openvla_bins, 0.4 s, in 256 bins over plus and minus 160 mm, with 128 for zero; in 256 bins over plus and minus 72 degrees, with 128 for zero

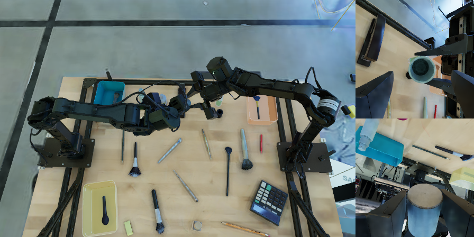R 36 -59 946, -84 36 41, 32 93 -17, 33. L -7 -44 894, 50 -38 78, 69 -37 -62, 58. Camera 1046, 0 -41 -91

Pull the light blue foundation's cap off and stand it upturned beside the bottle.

128 128 128 128 128 128 0 136 123 140 128 128 128 179
